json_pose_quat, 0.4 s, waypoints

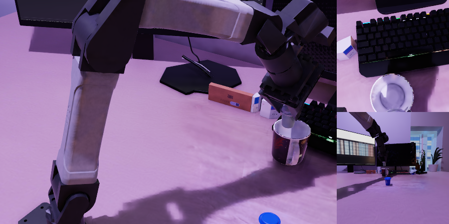R 400 -229 141, 64 -14 -76, -21 -98 0, 34. Camera -336 -441 611, 70 47 -54, 56 -83 0
{"arm": {"position": [0.400, -0.229, 0.141], "rotation": [0.036, 0.932, -0.100, 0.347], "gripper": 0.034}}

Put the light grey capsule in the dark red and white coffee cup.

{"arm": {"position": [0.407, -0.230, 0.143], "rotation": [0.037, 0.936, -0.115, 0.330], "gripper": 0.023}}
